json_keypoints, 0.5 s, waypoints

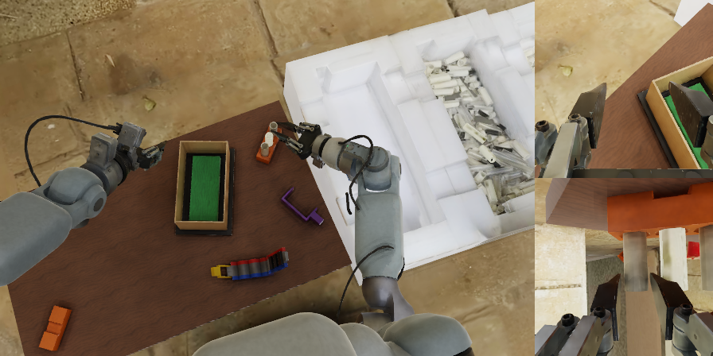R 586 -179 237, 71 59 -38, -64 77 -1, 25. L 596 114 352, 54 -46 -71, -65 -76 1, 52. Camera 98 -5 1447, 29 -9 -95, -29 -96 0
{"right": {"points": [500.6, -250.2, 282.4, 600.4, -196.5, 237.1, 571.3, -161.7, 236.8]}, "left": {"points": [531.4, 169.1, 436.9, 572.8, 86.4, 352.4, 619.3, 141.3, 352.1]}}

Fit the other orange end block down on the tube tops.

{"right": {"points": [482.0, -266.1, 292.1, 581.6, -212.0, 246.8, 553.1, -178.0, 246.6]}, "left": {"points": [409.8, 293.0, 399.7, 448.8, 217.5, 307.7, 492.1, 274.6, 307.1]}}
